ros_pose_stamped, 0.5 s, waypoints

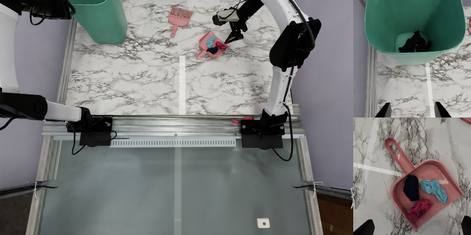R 413 -210 133, -10 46 -88, 98 22 1, 93. L 339 384 321, 60 -4 -80, -5 -100 1, 47. Camera -150 2 812, 23 0 -97, 1 -100 1
right_pose: {position: {x: 0.4128, y: -0.2100, z: 0.1330}, orientation: {x: -0.606, y: -0.757, z: -0.155, w: 0.188}}
right_gripper: {position: 0.0929}
left_pose: {position: {x: 0.3389, y: 0.3836, z: 0.3206}, orientation: {x: 0.948, y: -0.021, z: 0.318, w: 0.012}}
left_gripper: {position: 0.0468}

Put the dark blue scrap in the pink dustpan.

right_pose: {position: {x: 0.4094, y: -0.2087, z: 0.1352}, orientation: {x: -0.604, y: -0.759, z: -0.153, w: 0.189}}
right_gripper: {position: 0.0938}
left_pose: {position: {x: 0.3390, y: 0.3836, z: 0.3206}, orientation: {x: 0.948, y: -0.021, z: 0.318, w: 0.012}}
left_gripper: {position: 0.0466}
